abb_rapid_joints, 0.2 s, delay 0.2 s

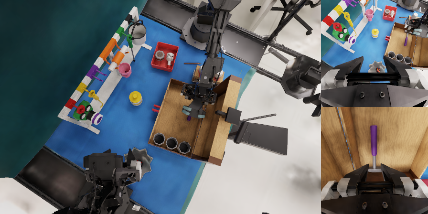R joints 21 16 18 1 56 8, -137 -106 50, 0 0 -100, 98 19 0, 34. L joints -43 -48 41 41 79 -72, -1 254 282, 35 -61 -71, -86 -51 1, 59. Camera -118 201 891, 12 -22 -97, -87 -49 0
T_ROB_R: MoveAbsJ [21.0,15.8,18.2,1.4,55.7,7.8], vmax, fine, tool0;
T_ROB_R: g_MoveTo 34.1;
T_ROB_L: MoveAbsJ [-43.0,-48.4,41.4,40.7,79.2,-72.1], vmax, fine, tool0;
T_ROB_L: g_MoveTo 58.8;

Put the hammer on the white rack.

T_ROB_R: MoveAbsJ [21.1,18.0,19.3,1.5,52.6,7.7], vmax, fine, tool0;
T_ROB_R: g_MoveTo 35.1;
T_ROB_L: g_MoveTo 59.9;
